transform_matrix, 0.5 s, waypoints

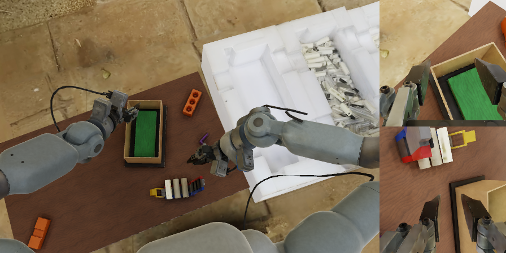R 332 -85 285, 6 65 -75, 29 71 64, 25. L 581 49 319, 54 -46 -71, -65 -76 1, 52. Camera 98 -5 1447, 29 -9 -95, -29 -96 0
right matrix: -0.956 0.289 0.057 0.332 0.254 0.712 0.655 -0.085 0.148 0.640 -0.754 0.285; gripper: 0.025
left matrix: 0.541 -0.646 0.538 0.581 -0.452 -0.763 -0.462 0.049 0.709 0.007 -0.705 0.319; gripper: 0.052

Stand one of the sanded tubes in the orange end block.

right matrix: -0.923 0.217 -0.318 0.332 0.151 0.964 0.220 -0.015 0.354 0.155 -0.922 0.251; gripper: 0.024
left matrix: 0.542 -0.645 0.539 0.595 -0.453 -0.764 -0.459 0.109 0.708 0.005 -0.706 0.349
